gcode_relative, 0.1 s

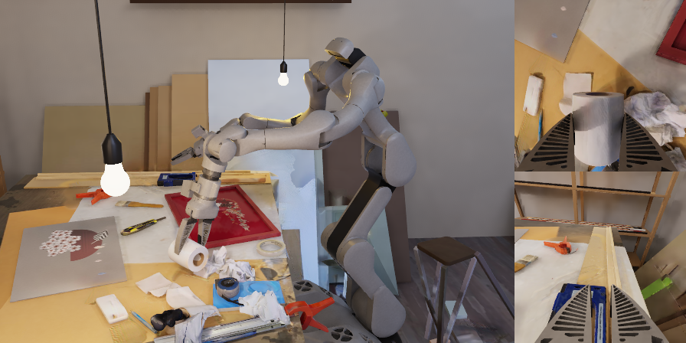R 593 -525 103, 84 -26 -47, -26 -96 7, 33. L 717 348 106, 32 3 -95, -85 -42 -31, 82. Camera 982 1685 855, -32 -88 -34, -94 34 0

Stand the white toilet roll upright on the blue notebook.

T1 G91 G1 X0.0 Y0.0 Z0.0 A0.0 B0.0 C0.0 S34.2
T2 G91 G1 X-2.7 Y2.2 Z-1.7 A-0.1 B0.0 C0.2 S79.3
